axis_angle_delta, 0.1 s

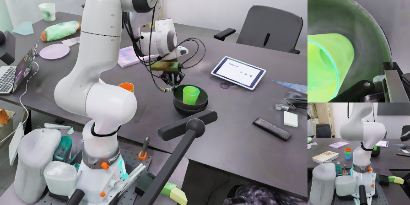R 536 -108 116, -7 -22 -97, 9 97 -23, 4. Camera -571 -378 899, 75 26 -61, 33 -95 0

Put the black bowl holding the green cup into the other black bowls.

position: 1.0 -0.4 -2.2; rotation: -0.41 -0.86 -0.30 1.6; gripper: 0.0
